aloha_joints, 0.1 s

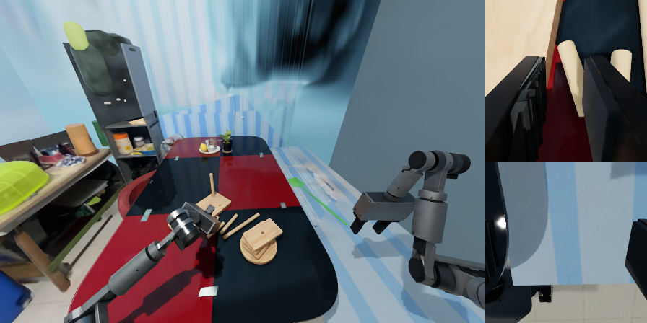R joints 131 -74 -54 -106 11 147 -9, 460 -440 160, 9 2 -100, 1 -100 -2, 72. L joints 54 113 -69 -86 18 81 -14, 589 137 63, 64 -16 -75, -49 -84 -23, 20. Base. Camera 79 -1 652, 87 0 -50, 0 -100 1
[0.948, 1.964, -1.202, -1.499, 0.309, 1.406, -0.252, 0.27, 2.285, -1.290, -0.935, -1.842, 0.190, 2.571, -0.152, 1.00, 0.000, 0.000, 0.000]

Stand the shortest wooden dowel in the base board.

[0.963, 2.001, -1.222, -1.499, 0.337, 1.414, -0.519, 0.27, 2.285, -1.290, -0.935, -1.842, 0.190, 2.571, -0.152, 1.00, 0.000, 0.000, 0.000]
